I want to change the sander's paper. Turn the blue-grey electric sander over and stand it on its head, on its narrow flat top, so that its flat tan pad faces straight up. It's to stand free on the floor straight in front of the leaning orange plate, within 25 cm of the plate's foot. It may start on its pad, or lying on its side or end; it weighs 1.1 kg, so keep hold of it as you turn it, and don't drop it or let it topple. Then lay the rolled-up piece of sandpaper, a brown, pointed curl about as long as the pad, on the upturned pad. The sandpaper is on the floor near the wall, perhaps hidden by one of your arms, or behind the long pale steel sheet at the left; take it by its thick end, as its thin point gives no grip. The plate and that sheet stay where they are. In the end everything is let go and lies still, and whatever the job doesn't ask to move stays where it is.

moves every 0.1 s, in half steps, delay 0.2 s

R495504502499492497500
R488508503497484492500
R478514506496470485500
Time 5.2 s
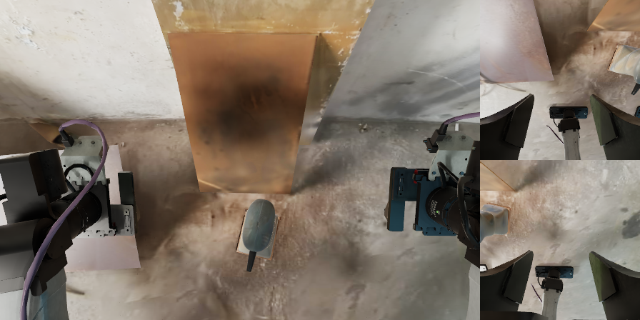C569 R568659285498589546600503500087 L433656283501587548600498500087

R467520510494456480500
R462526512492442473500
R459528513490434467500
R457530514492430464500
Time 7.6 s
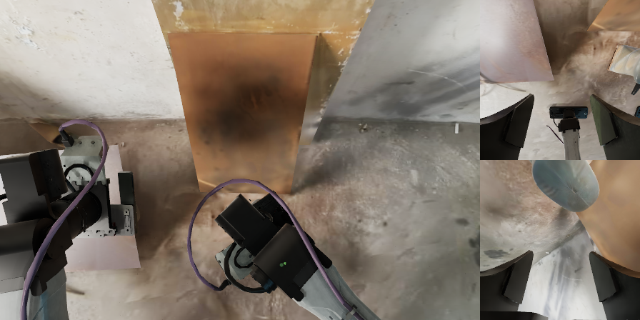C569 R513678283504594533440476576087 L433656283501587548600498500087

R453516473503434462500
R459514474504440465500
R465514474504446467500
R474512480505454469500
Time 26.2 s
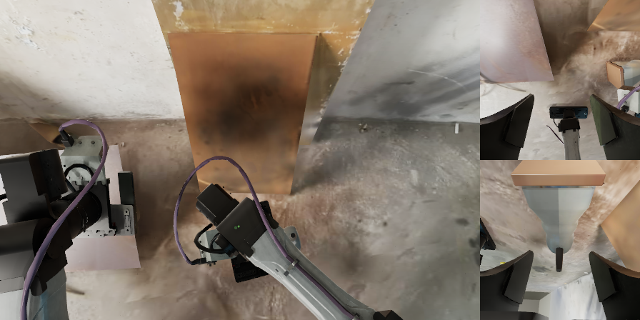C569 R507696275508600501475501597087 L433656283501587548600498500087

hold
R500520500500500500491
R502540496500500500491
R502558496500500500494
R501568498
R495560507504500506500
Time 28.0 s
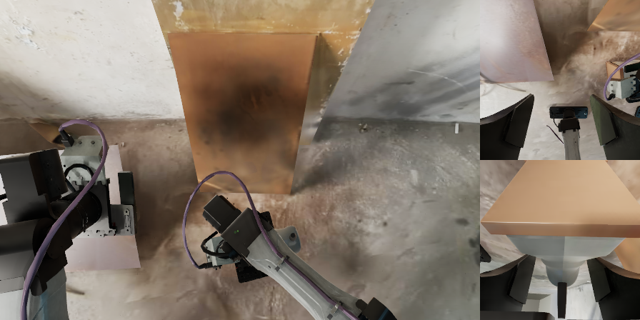C569 R508713274510600499475503597079 L433656283501587548600498500087

R500514504
R500514504
R501514503
R503512503
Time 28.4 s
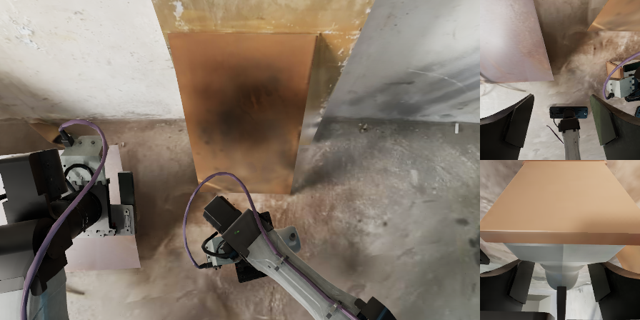C569 R508714274509600500475502597079 L433656283501587548600498500087

R504512502
R504512502
R502512501
R504512502
R504512502
R504512502
R504512502
R504512502
R501508503
R497502503
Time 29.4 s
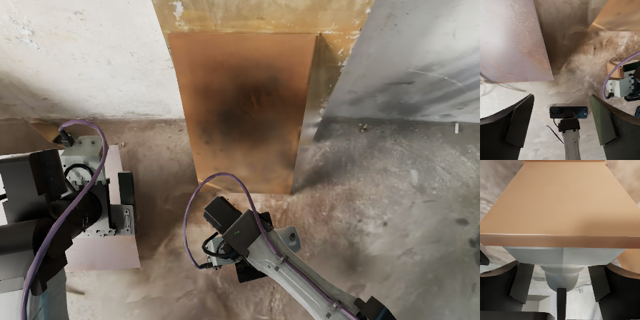C569 R508715274509600500475502597079 L433656283501587548600498500087

R497502503
R498502504
R498502504
R497502503
R497502503
R497502503
R497502503
R497502503
R498502504
hold
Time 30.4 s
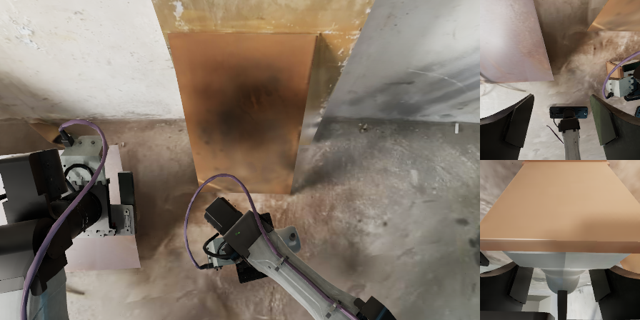C569 R508715274509600500475502597078 L433656283501587548600498500087

hold
hold
R498500504500500500460
R498500504500500500460
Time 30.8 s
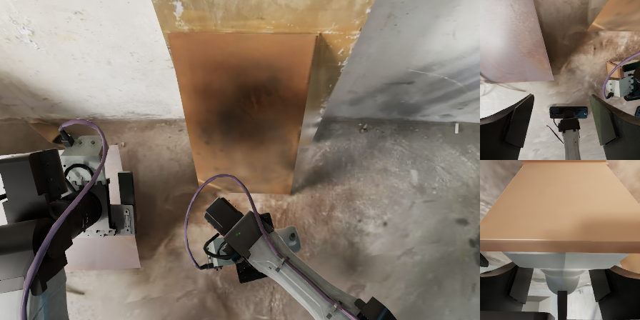C569 R508716274508600501475501597078 L433656283501587548600498500087

R501500498498500499460
R502500496498500499460
R501500498498500499460
hold
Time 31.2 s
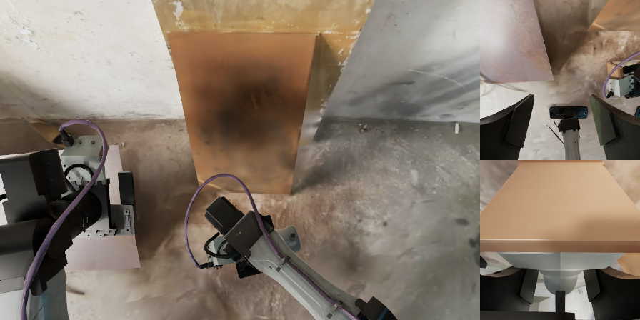C569 R508716275508600502475500597062 L433656283501587548600498500087

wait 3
R500480500502500501490
R498460504
R498428506507500505490
R496396509510502507490
R476376511508508521490
R457366514506516535490
R444378513504520550490
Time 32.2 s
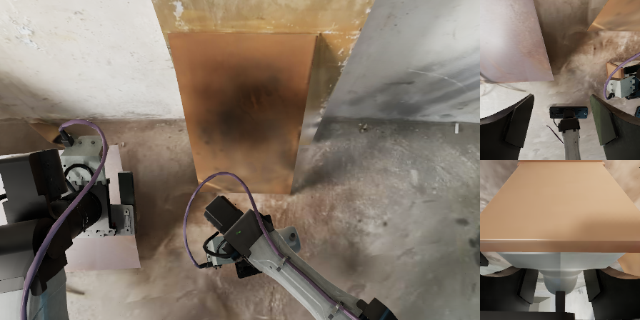C569 R507713275507600501475501597062 L433656283501587548600498500087

R438388508500522559490
R436396503500520565490
R428390506502518575490
R415380515511516585490
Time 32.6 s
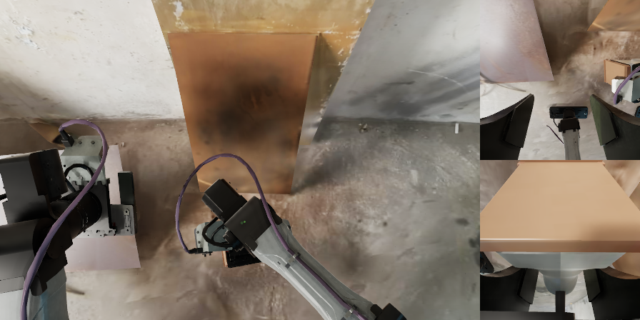C569 R501705278491600499483500599062 L433656283501587548600498500087

R406374520517514592490
R406378520518510595490
R405384518517504597490
R404384519518500599490
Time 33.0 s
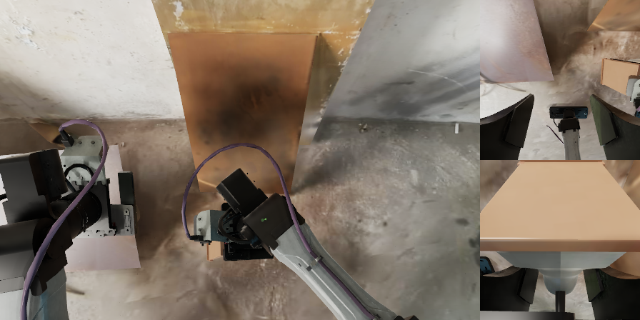C569 R496699279467594499494499600062 L433656283501587548600498500087

R401376527523498604490
R400366530531494605490
R398354534536492607490
R401348533541488607490
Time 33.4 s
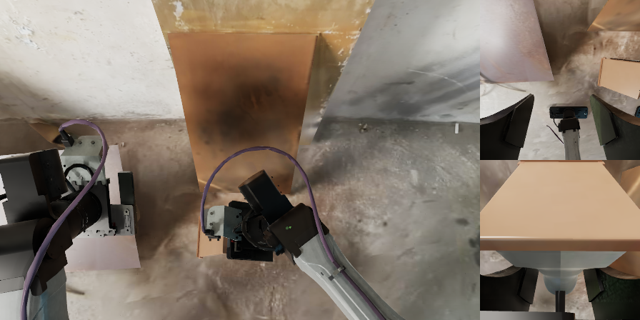C569 R494701278445583500502502600062 L433656283501587548600498500087

R405342533544484604490
R409338533547482601490
R414334532551480599490
R419328530553478595490
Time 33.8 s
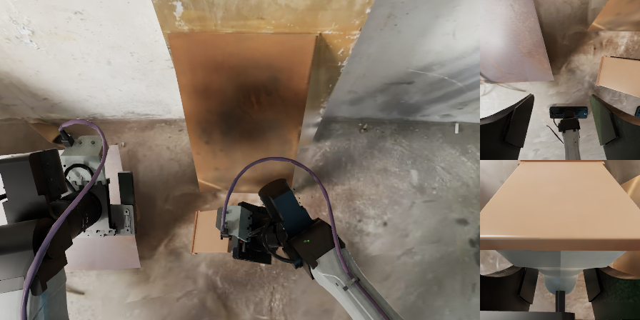C569 R491705278427568505509502600062 L433656283501587548600498500087

R424324530556476592490
R428318530558474586490
R433314528561474581490
R436312527561472575490
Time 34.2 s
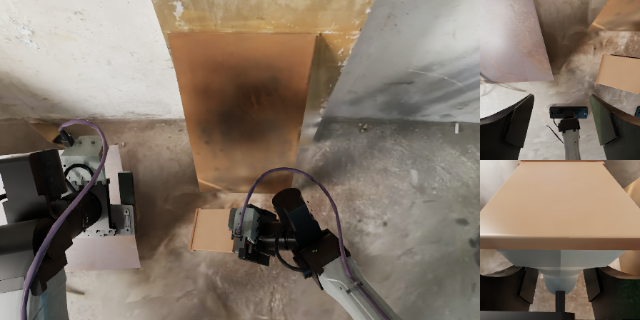C569 R489709278416554509513504599062 L433656283501587548600498500087

R439316524561472570490
R445322522560474568490
R448330519560474563490
R453338517559474560490
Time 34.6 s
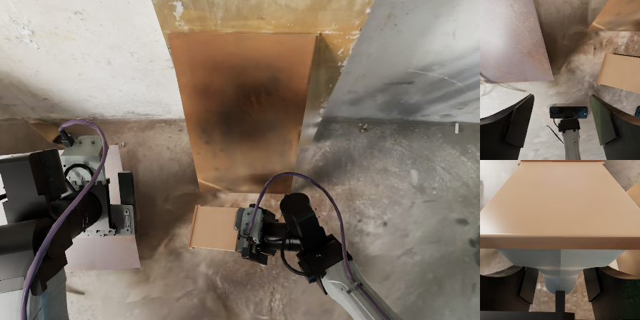C569 R487708279410543511513502599062 L433656283501587548600498500087

R455344518560474559490
R457352518560474559490
R461362520559474556490
R463372519558476552490
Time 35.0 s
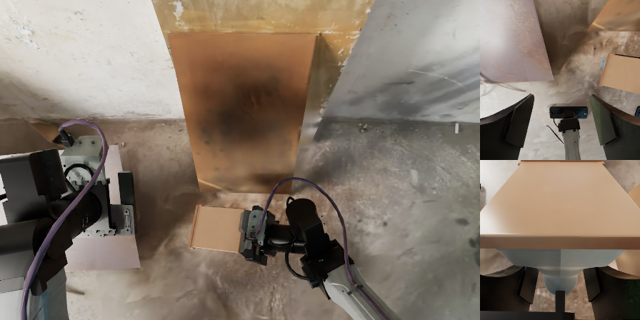C569 R487708279407535513514501599062 L433656283501587548600498500087

R465378520557476549490
R468382519558476547490
R470384520558476547490
R475394517554478545490
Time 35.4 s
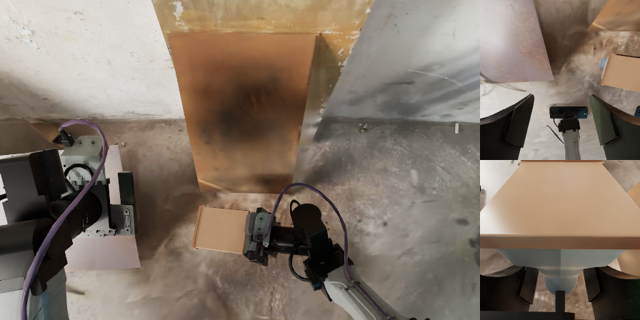C569 R487711279405529513514502599062 L433656283501587548600498500087

R480404515551480542490
R484418513545482537490
R489436510537484531490
R494454508527488527490
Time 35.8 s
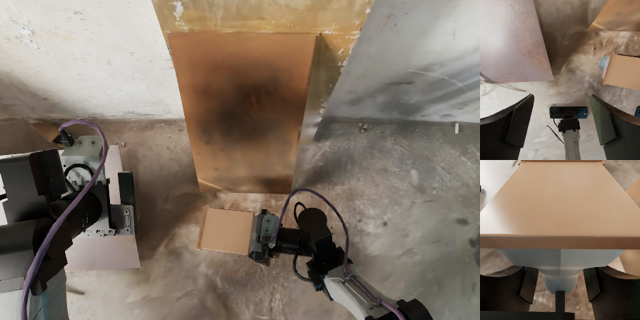C569 R488714279404523513514501599062 L433656283501587548600498500087

R498470506521490522490
R504486502512494518490
R511502496505496513490
R516508494502496512490
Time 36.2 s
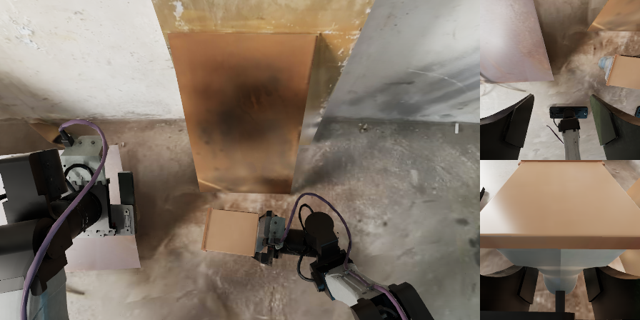C569 R490715279402516512512500599062 L433656283501587548600498500087

R518512493500498511490
R514510493498498510490
R514510493497498507490
R512510492496498505490
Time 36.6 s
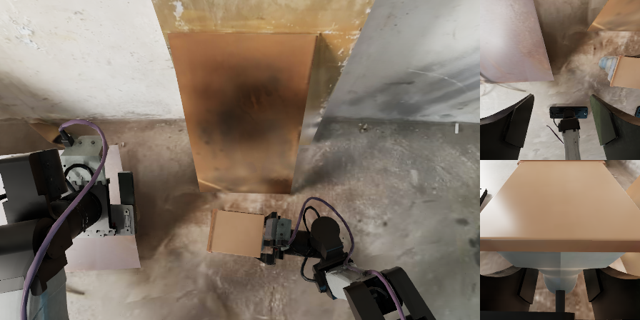C569 R491716279401511512512499599062 L433656283501587548600498500087

R511508494
R509508493
R508508492
R507508494
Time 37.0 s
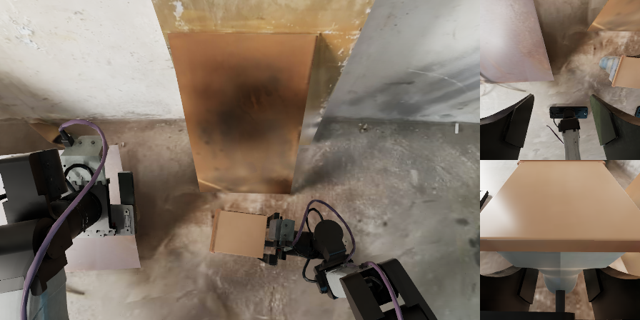C569 R492716279401508512512500599062 L433656283501587548600498500087

R507508494
R507508494
R507508494
R507508494
R505508493
R503506493
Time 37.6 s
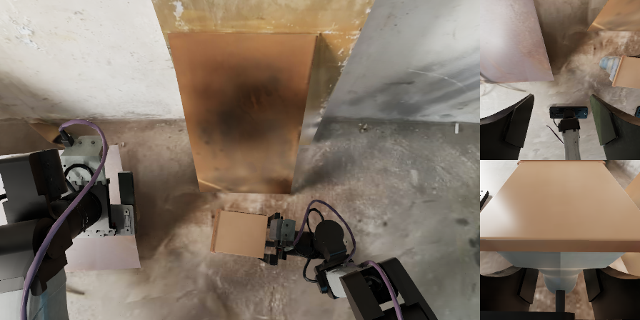C569 R492716279401508512512500599062 L433656283501587548600498500087

R502506494
R502506494
R502506494
R502506494
R502506494
R502506494
R502506494
R501506494
R500506496
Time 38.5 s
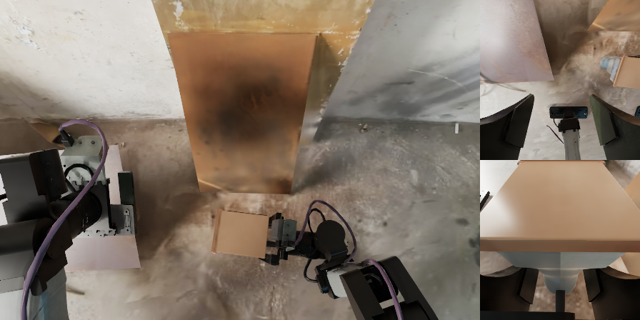C569 R493716278401507511511500599062 L433656283501587548600498500087

R500506496
R500506496498500499526 L488502517502494501487
R501506498498500499526 L477504533502488501487
R498504499500500500523 L451508568506474502492
R491494507 L427506597511462505500
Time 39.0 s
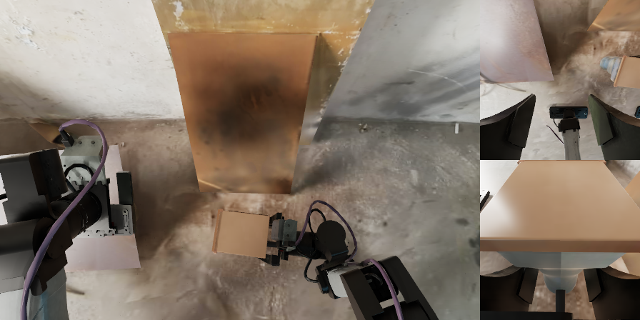C569 R493717278401508512512501599075 L433656283501588548600498500078

R491492507506498502500 L408506621518452508500
R491490507506500501500 L397504632522448510500
R508488506508500501500 L389506635526446509500
R526486505508500501500 L384508637528444510500
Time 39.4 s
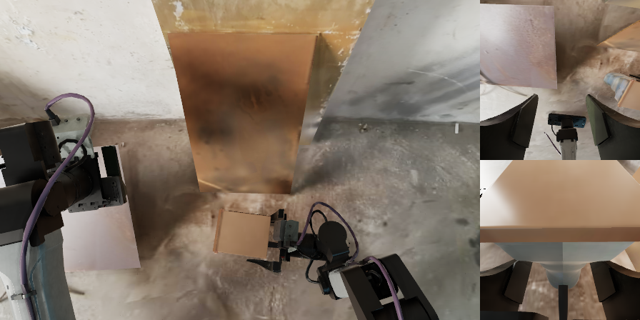C569 R494718277401509511512503599087 L424660296494588547599499515074

R554482502508502501500 L379510633530444511500
R569474497508504501500 L377510632533444514500
R576460496510512502500 L374512628535446515500
R575452498509520504500 L371512625536446518500
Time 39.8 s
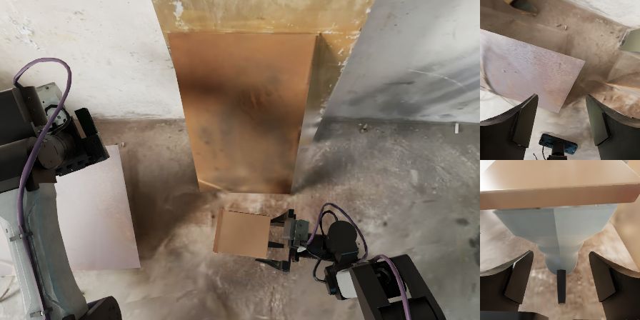C569 R501719278402509515515505599087 L408666315478584550592500539074

R565430515508526506500 L369512620536448518500
R558406536509528510500 L370514613536452518500
R553374549509528515500 L379516598533456519500
R552360551505528518500 L387516584531460518500
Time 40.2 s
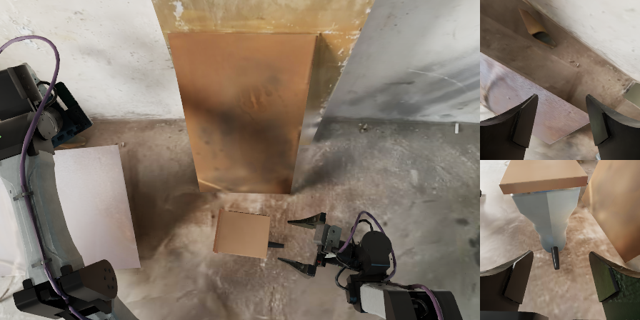C569 R516712279405506529529502596087 L391672333462576552581500559074

R547350547507526518500 L403512567528466516500
R545346541509524519500 L414506556527470514500
R538360528507522518500 L429500543523476512500
R533370519505520518500 L439498535521480511500
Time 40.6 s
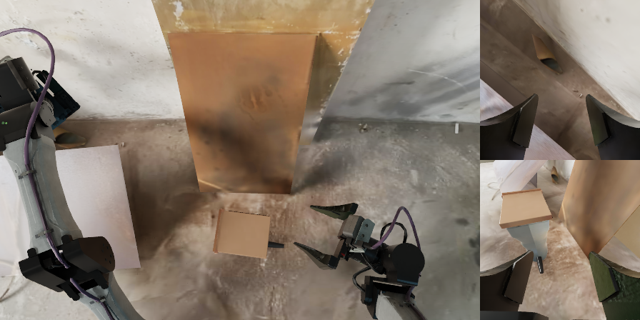C569 R525694285410498544544500590087 L378680344449569552571499571074

R526382511506516516500 L454492526518484510500
R522390510506514516500 L465488520514488508500
R516408509505512513500 L472492514510490507500
R512418507508512512500 L475494513508490506500
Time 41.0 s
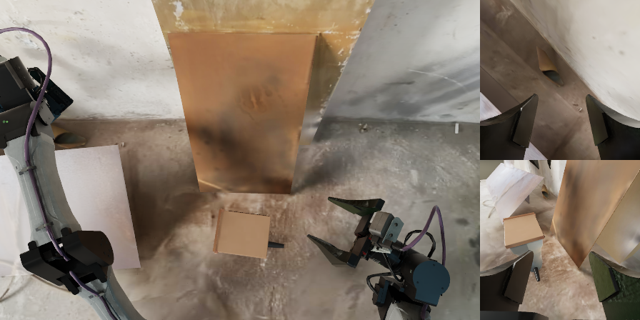C569 R531680286414491551551501586087 L372681348444565552567497575074

R505430509509510508500 L476494511508492506500
R503440512510508507500 L477492512508492506500
R503446514511508505500 L478494510509492504500
R502448516511508505500 L478494510509492504500
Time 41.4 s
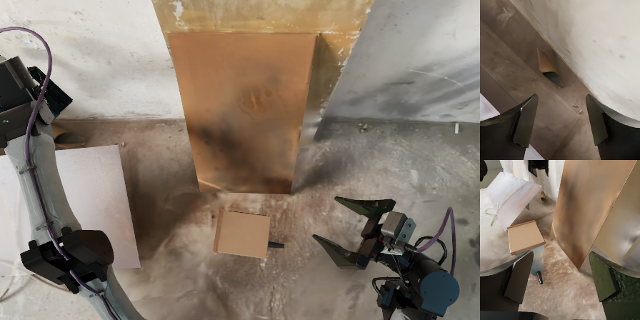C569 R533675285416489553553504585087 L371681348444564552566497575074

R502450516511508505500 L478494510507492505500
R502450516512508503500 L479496508507492505500
R504450517512508503500 L479496508507492505500
R504450517512508503500 L480498506507492505500
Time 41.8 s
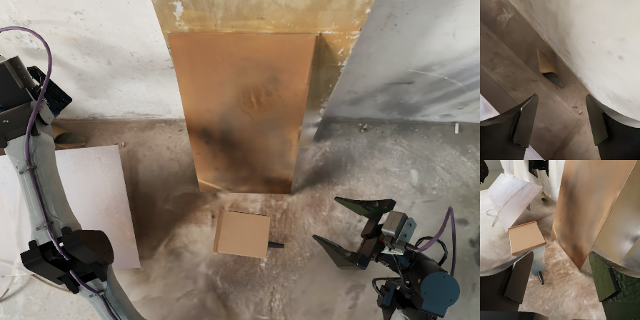C569 R533675285416489553553505585087 L371680349443564553566497575074

R502448516514508504500 L480498506507492503500
R502450516514508504500 L480498506507492503500
R502450516514508504500 L480498506506492502500
R502450516514508504500 L480498506505492504500
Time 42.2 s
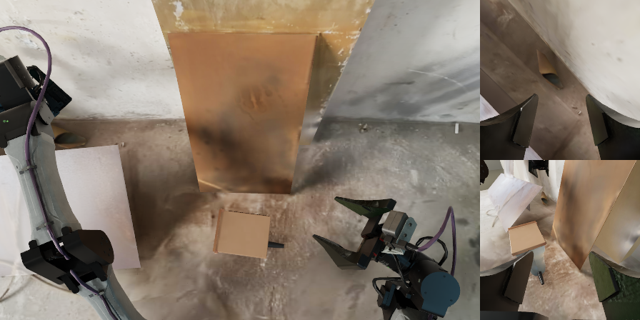C569 R533675285416489553553506585087 L371680349443563553566496575074

R502450516514508502500 L480498506505492504500
R502450516514508502500 L481500505505492504500
R502450516514508502500 L481500505506492502500
R502450516514508502500 L481500505506492502500
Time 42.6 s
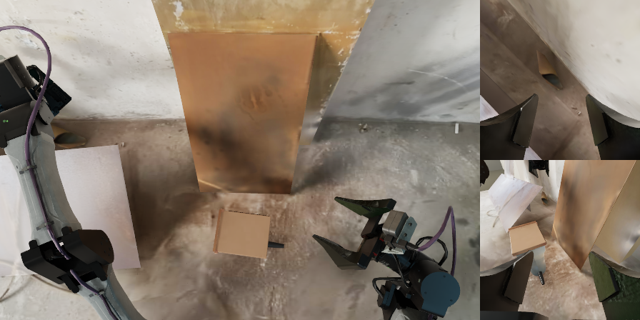C569 R533675285416489553553506585087 L371680349443563553566496575074

R502450516514508502500 L481500505506492502500
R502450516514508502500 L481500505505494504500
R503456514512508503500 L482500505505494504500
R502472510507506503500 L483500504503494503500
R500488504 L485502504503494503500
R497494503 L486502503504494502500
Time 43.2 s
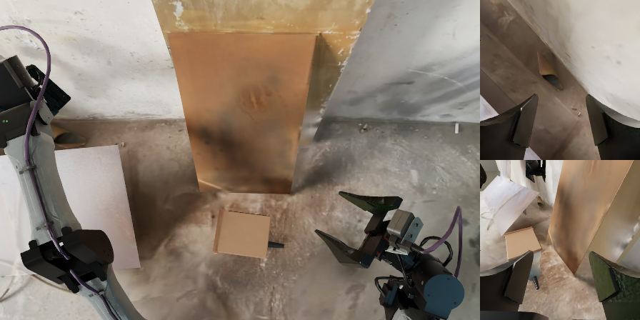C569 R534669287418486555556501583087 L371680349443562553565496576074

R497494501 L485502504504494502500
R497494501 L485502504504494502500
R497496501 L485502504503494503500
R497496501 L486502503503494503500
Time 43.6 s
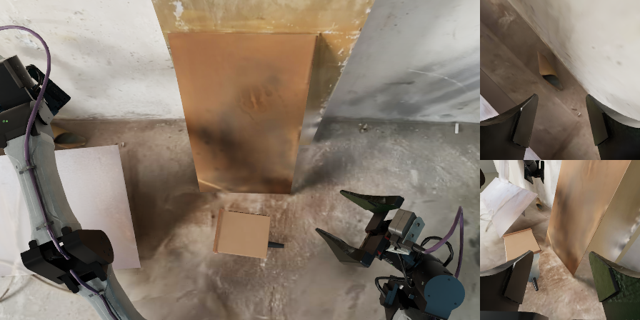C569 R534669287418485556556501583087 L370680349442562553565496576074

R497496501 L485502504503496503500
R497496501 L487502505
R497496501 L487504505
R497496501 L487502505
R497496501 L487502505
R497496501 L488504503
L488504503
L488504503
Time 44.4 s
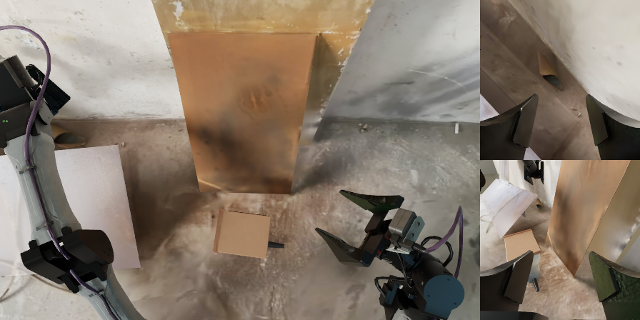C569 R534669287419485556556502583087 L370680349442562553565496576074

L488500503
L488498503
L488498503
L488498503
L488498503504496502500
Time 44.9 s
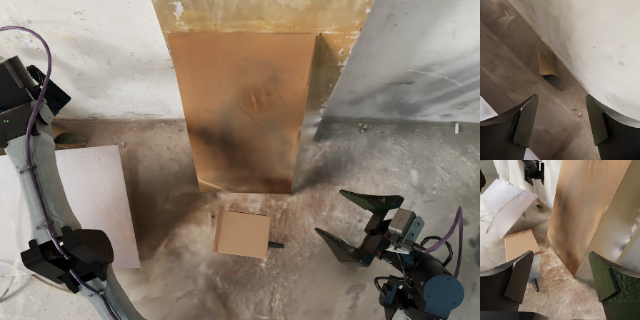C569 R534669287419485556556502583087 L370680349442562553565496576074

L488498503
L488498503504496502500
L488498503504496502500
L472508503506488502500
L457520503506480501500
L439540506509472500500
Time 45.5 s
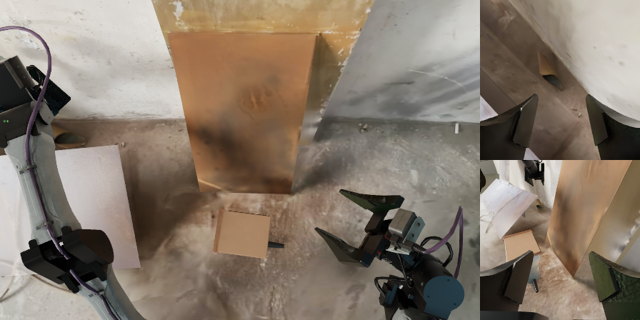C569 R534668287418485556556501583087 L370680349442562553565496576074

L426556509509466500500
L432562510509466500500
L442554512511470500500
L455550513511474500500
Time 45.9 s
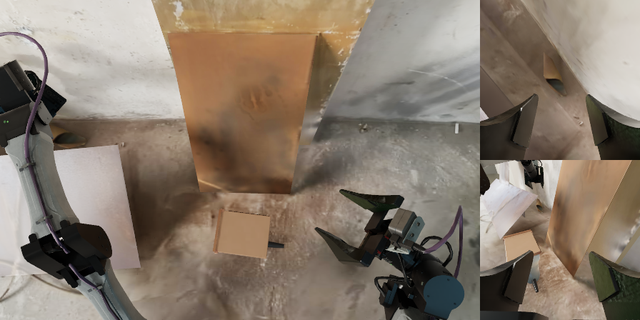C569 R534668287418485556556501583087 L363688349438563546556494583074

L461544516513476501500
L459548513511476500500
L461554509509478500500
L461556505510478498500
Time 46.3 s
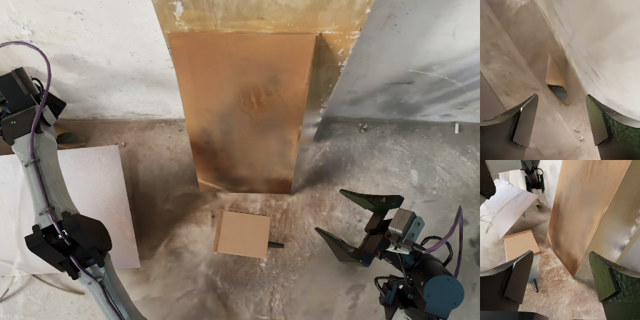C569 R534668287418485556556501583087 L359698350435565540547493588074

L462558501508478497500
L467560501508478497500
L471568501504480495500
L475562502503482497500
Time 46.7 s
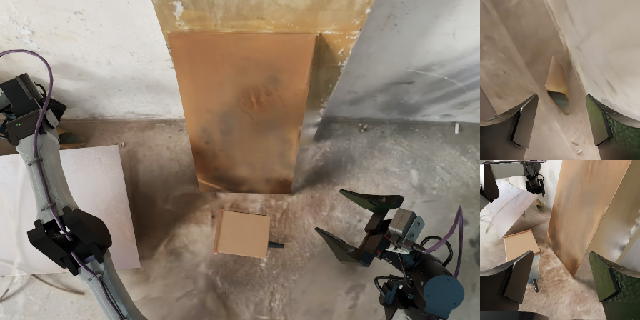C569 R534668287418485556556501583087 L355707350434566536539489591074

L477550503505484498500
L480526500506486501500
L480516500506488502500
L481516503505488504500
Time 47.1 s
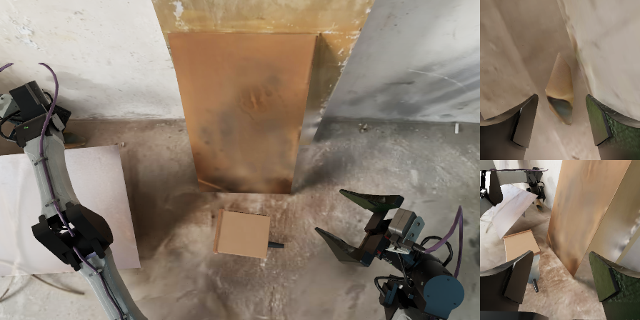C569 R534668287418485556556501583087 L354717350435569531533488594074

L482524501503488503500
L482524501503490503500
L484522502503490503500
L484516502505490504500
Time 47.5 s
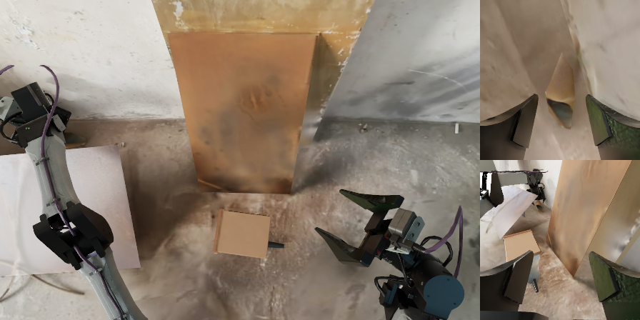C569 R534668287418485556556501583087 L353720351434569530530487595074

L484522502503490503500
L484526502503490503500
L485526500501492503500
L485518500501494503500
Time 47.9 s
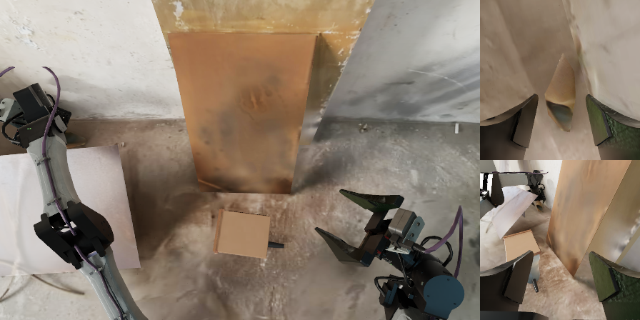C569 R534668287418485556556501583087 L353721351433568530528486595074

L487508501503494503500
L487502501503494503500
L487502501503494503500
L487502501502494505500
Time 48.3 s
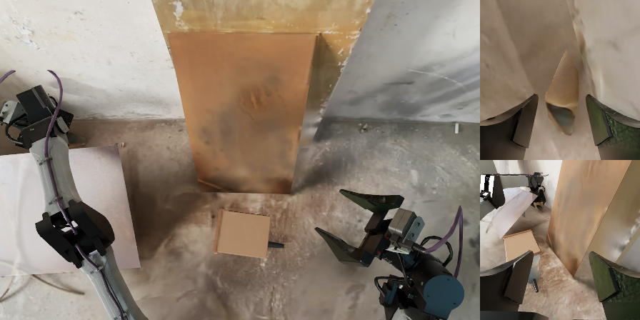C569 R534668287418485556556501583087 L353724351434569528527487595074

L486504498502494505500
L487506499500494504500
L487506499501494503500
L488506497
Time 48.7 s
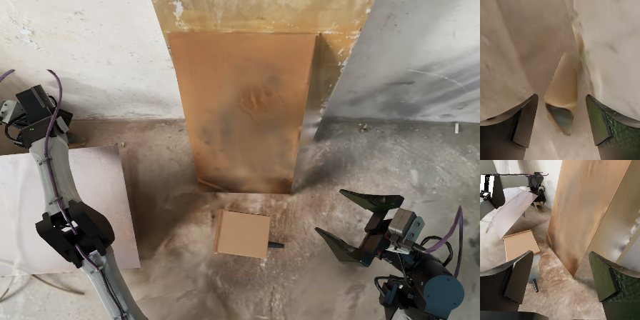C569 R534668287418485556556501583087 L352723351433569529527486595074

L490508493
L491510492
L491510492
L491514492497496501460
